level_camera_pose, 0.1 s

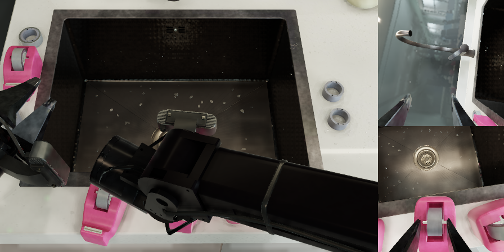R -2 625 276, 9 87 48, 99 -2 -14, 34. L -201 515 352, 52 -6 85, 14 99 -1, 50. Camera 686, 1 86 51, 100 -1 0
R500656319509587548599498486034 L450629338552494585514599499050

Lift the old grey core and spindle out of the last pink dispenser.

R500656319509587548599498486005
